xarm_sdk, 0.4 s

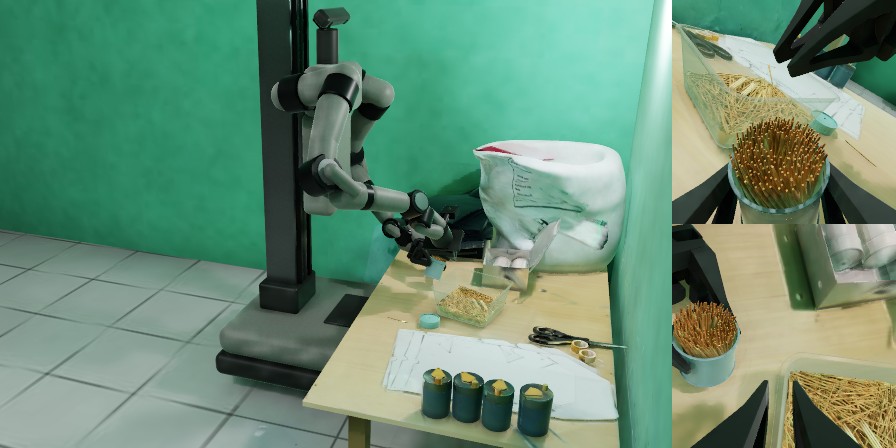R 400 -17 121, 20 59 -78, 98 -15 13, 15. L 350 34 68, 56 -83 -5, -75 -53 40, 48. Base. Camera 688 -1746 848, -32 88 -34, 94 34 0
right.set_servo_cartesian([400.0, -16.6, 121.2, 170.2, -37.7, 87.5])
right.set_gripper_position(139)
left.set_servo_cartesian([349.7, 33.8, 68.4, 96.7, -66.3, 28.1])
left.set_gripper_position(453)
base.move(0.0, 0.0, 0.0)

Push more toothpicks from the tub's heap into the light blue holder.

right.set_servo_cartesian([422.3, -36.8, 110.6, 171.8, -25.3, 95.9])
right.set_gripper_position(138)
left.set_servo_cartesian([349.6, 33.9, 68.3, 96.8, -66.3, 28.0])
left.set_gripper_position(390)
